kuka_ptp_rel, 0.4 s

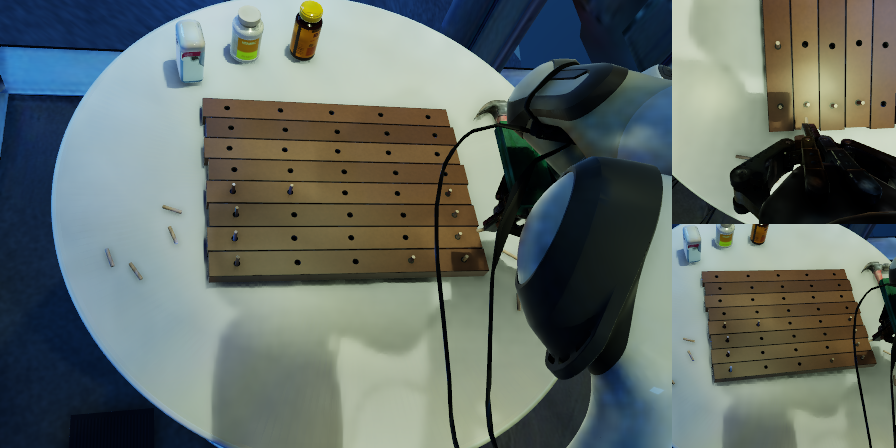R joints -18 32 -11 -109 23 130 47, 551 -254 84, 1 21 -98, 100 1 1, 4. Camera 105 192 850, 48 -22 -85, -6 -98 21

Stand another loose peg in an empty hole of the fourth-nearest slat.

PTP_REL {A1 15.71, A2 -0.83, A3 -6.79, A4 -4.28, A5 -15.43, A6 9.29, A7 19.78}
GRIP(0.0)
